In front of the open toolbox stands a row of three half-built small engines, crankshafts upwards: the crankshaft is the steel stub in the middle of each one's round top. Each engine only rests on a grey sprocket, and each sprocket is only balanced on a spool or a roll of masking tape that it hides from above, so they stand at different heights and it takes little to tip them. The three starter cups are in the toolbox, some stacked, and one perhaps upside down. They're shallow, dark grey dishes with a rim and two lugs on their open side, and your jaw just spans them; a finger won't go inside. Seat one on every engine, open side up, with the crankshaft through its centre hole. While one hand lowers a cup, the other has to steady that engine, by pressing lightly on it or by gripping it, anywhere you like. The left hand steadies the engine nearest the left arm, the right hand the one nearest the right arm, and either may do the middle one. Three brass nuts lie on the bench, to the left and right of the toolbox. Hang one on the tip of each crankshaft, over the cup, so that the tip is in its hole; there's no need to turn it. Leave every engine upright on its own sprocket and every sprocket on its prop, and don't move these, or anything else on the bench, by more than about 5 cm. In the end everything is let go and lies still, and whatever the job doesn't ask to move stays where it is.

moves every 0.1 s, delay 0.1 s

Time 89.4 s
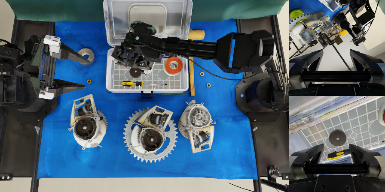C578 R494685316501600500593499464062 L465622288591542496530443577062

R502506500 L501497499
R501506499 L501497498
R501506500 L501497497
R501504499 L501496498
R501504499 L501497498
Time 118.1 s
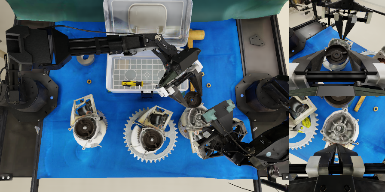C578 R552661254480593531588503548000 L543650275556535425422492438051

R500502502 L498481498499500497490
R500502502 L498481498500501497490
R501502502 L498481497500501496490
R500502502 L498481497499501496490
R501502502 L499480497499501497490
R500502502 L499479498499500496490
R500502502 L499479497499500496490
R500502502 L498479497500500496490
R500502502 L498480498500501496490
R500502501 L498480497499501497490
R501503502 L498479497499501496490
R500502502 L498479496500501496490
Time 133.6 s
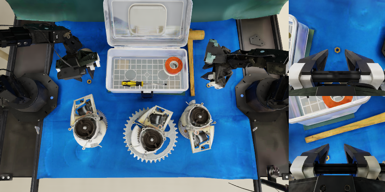C578 R563687312457590509526502596036 L445687304509591460402500479037

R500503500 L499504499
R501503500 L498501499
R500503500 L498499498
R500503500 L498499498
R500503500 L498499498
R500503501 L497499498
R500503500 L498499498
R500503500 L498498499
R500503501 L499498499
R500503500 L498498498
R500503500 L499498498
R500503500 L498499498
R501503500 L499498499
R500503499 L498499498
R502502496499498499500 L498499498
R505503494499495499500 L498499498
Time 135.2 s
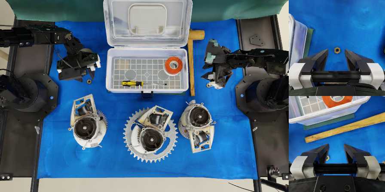C578 R563687312457590509526502597036 L445689305509591460402500479037

R509502487499490499500 L499498499
R511502484500488500500 L498499498
R508501488499492500500 L499498499
R507502489499493500500 L499498499
R507503488499493500500 L499498499
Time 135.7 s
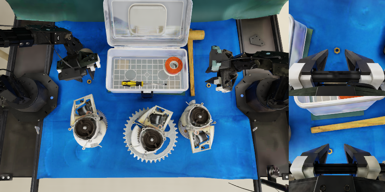C578 R566687307456590504510501599036 L445689304509591460402500479037

R508503489498493500500 L499498498
R506503490498494500500 L499498499
R504502494498498500500 L499498499
R504503493498497499500 L499498499
R504504493498497500500 L499498499
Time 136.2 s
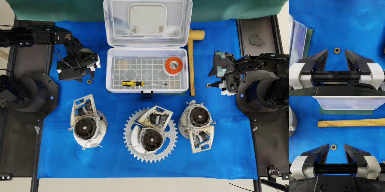C578 R569687303455590499499501600036 L445689304509591460402500479037

R505505492498496499500 L499498498
R504505493497497499500 L500498499
R502503496498498499500 L499498499
R501503498
R501503499 L500498499
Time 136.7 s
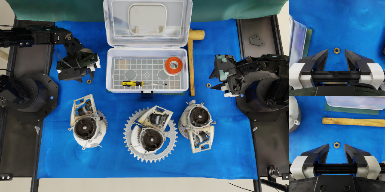C578 R570688301456590496493501600036 L445689304509591459402500479037

R500502499
R500502499 L499498499
R500502498 L499498499
R501503499
hold
R500503499 L500498500
R501503499 L500498500
R500502499 L500498499
R500502499
R500502499
R501510497498506499500 L498504500500496499500
R501516496498509499500 L495509499500492499500
R501515494498508499500 L497508501500492499500
R501514496498505499500 L499508501500495500500
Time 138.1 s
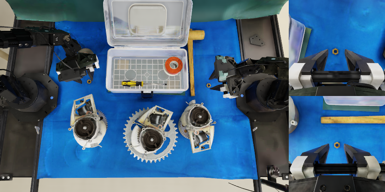C578 R571690301455589498499501600036 L444690304511591460403500474037

R501515497498502499500 L500509501
R500514498 L500509500
R500512498 L500508501
R501511498498502499500 L499508500
R501510498 L500507500
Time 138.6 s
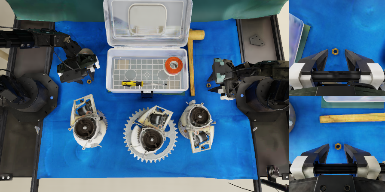C578 R570695300455589499500502600036 L444694304513591460404501471037

R502509498 L499506499
R501508498 L500506500
R501508498 L500506500
R502507498 L500505500
R502505498 L499503500
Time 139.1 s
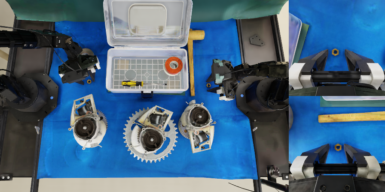C578 R570697300454589499501502600036 L444696304513591460404501471037

R502505498
R503506497499501497500
R503506497499501497500
R503505497
R504506497498500498500
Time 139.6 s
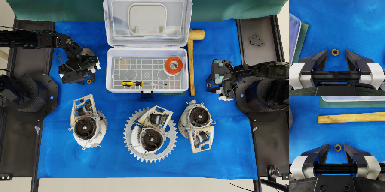C578 R570697300454589500501501600036 L444696304513591460404501471037

R503505497498500498500
R503505497498501498500
R505506498498501497500
R504505498498501498500
R504505497498501497500
R504505498498501498500
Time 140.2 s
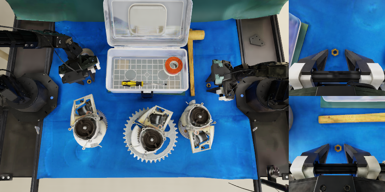C578 R570697300454589499501501600036 L444696304512591460404500471037

R504505497498501498500
R505506498498502497500
R503505498498501498500
R503505498498501498500
R503505498498501498500
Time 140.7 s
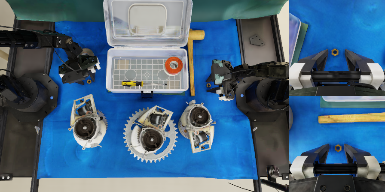C578 R570697300454589499501501600036 L444696304512591460404500471037

R503505498498501498500
R504505498498501497500
R504505499498501498500 L502499500
R504504500 L504499500
R505505501498502498500 L505499500
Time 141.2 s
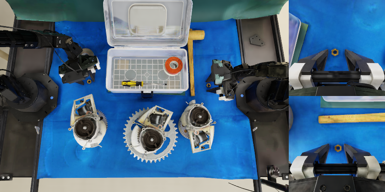C578 R570697300454589499500501600036 L444696304512591460404500471037

R505505502498502498500 L506499501
R505505502498501497500 L506499501
R505505501498502497500 L505498500
R504505500498502498500 L504499499
R504505500498503498500 L504499499
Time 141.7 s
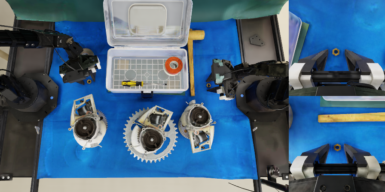C578 R570697301454589498499501600036 L444697304512591460404500470037

R504505499498502498464 L504499499500500499464
R504505500498502498464 L504499500501501499464
R503504499498502498479 L503499499501501500478
R504505498498501498484 L503498499500500500485
R504505498498501498484 L503499500501501499485
